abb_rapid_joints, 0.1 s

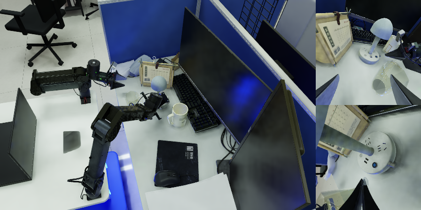R joints 40 115 73 3 -24 34, 361 86 76, 26 76 -59, 39 -64 -66, 0. L joints -2 1 1 -10 16 -18, 233 243 120, 92 -33 -22, -23 -90 37, 89. Camera 178 -733 1075, 16 62 -77, 97 -25 0
T_ROB_R: MoveAbsJ [39.5,115.1,73.2,2.8,-24.2,34.2], vmax, fine, tool0;
T_ROB_R: g_MoveTo 0.0;
T_ROB_L: MoveAbsJ [-2.2,0.6,0.9,-10.3,16.2,-17.7], vmax, fine, tool0;
T_ROB_L: g_MoveTo 88.6;

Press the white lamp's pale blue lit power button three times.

T_ROB_R: MoveAbsJ [39.2,102.8,65.6,2.2,-22.3,37.0], vmax, fine, tool0;
T_ROB_R: g_MoveTo 41.1;
